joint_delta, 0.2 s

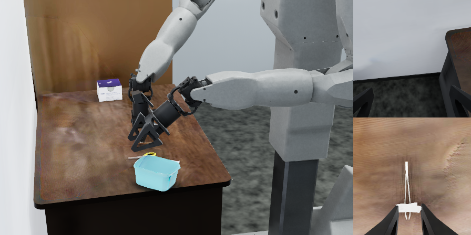R joints -43 -31 88 62 62 35 41, 528 -171 28, 0 1 -100, 6 100 1, 26. L joints -6 9 0 -97 0 40 0, 598 290 240, 79 8 -61, -1 -99 -15, 89. Torso joints -65. Base. Camera 713 1591 883, -16 -90 -40, -98 18 0

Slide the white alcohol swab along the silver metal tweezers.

R494478499508500509495496 B500500500
